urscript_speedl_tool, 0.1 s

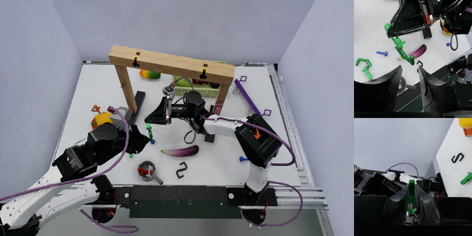R -103 719 420, -100 0 1, 0 98 19, 12. L -113 699 329, 57 43 70, 82 -40 -42, 34. Camera 944, 1 86 51, 100 -1 0

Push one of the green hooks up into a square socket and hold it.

speedl(in_tool([0.000, 0.000, 0.000, 0.00, 0.00, 0.00]), a=5) # right
rq_move(255) # right
speedl(in_tool([0.000, 0.000, 0.000, 0.00, 0.00, 0.00]), a=5) # left
rq_move(159) # left
